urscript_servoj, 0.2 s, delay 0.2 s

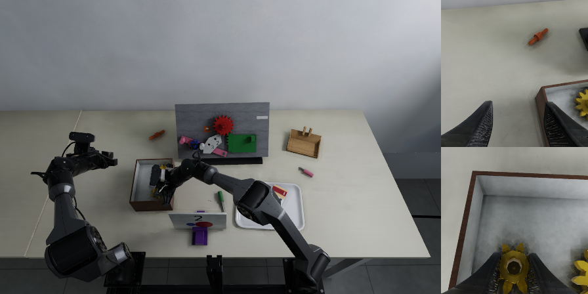R joints 61 137 -107 45 40 -68, 264 227 85, -5 68 -73, 100 6 0, 26. L joints 31 74 -52 -41 45 62, 321 393 239, 71 -8 -70, -11 -99 0, 47. Camera -168 -41 1030, 56 3 -83, 4 -100 -1
servoj([1.0697, 2.3904, -1.8758, 0.7854, 0.6978, -1.1830]) # right
rq_move(187) # right
servoj([0.5331, 1.2829, -0.9024, -0.7128, 0.7771, 1.0840]) # left
rq_move(133) # left

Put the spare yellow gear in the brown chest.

servoj([1.0713, 2.3988, -1.8711, 0.7940, 0.6915, -1.1953]) # right
rq_move(255) # right
rq_move(132) # left
